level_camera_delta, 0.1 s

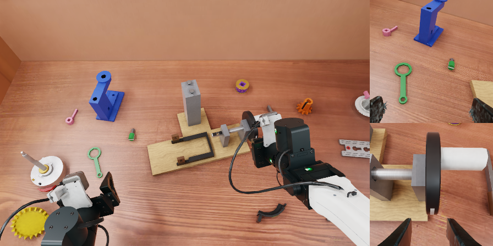R 169 642 298, -17 71 68, 97 1 24, 31. L -267 604 181, -14 38 91, 97 -13 20, 77. Camera 754, -5 87 49, 100 6 0

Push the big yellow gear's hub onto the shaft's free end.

R503497495501501500501 L471497491493476488492
